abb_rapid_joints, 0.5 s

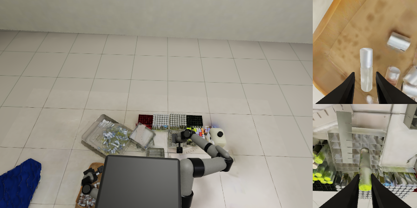R joints -41 55 -61 -105 -76 -38 -45, 413 -175 162, 26 2 -97, -7 100 0, 16. L joints 43 -6 65 -119 -53 -33 -77, 140 450 39, 30 3 -95, -78 -57 -26, 31. Camera -159 -18 1471, 57 2 -82, 5 -100 2
T_ROB_R: MoveAbsJ [-41.0,55.4,-61.4,-105.2,-76.2,-37.7,-45.1], vmax, fine, tool0;
T_ROB_R: g_MoveTo 16.5;
T_ROB_L: MoveAbsJ [42.6,-5.8,65.3,-119.5,-53.5,-33.2,-76.8], vmax, fine, tool0;
T_ROB_L: g_MoveTo 30.6;

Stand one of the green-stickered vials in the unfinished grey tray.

T_ROB_R: MoveAbsJ [-39.4,50.5,-62.1,-109.5,-76.6,-38.3,-52.2], vmax, fine, tool0;
T_ROB_R: g_MoveTo 10.4;
T_ROB_L: g_MoveTo 32.2;
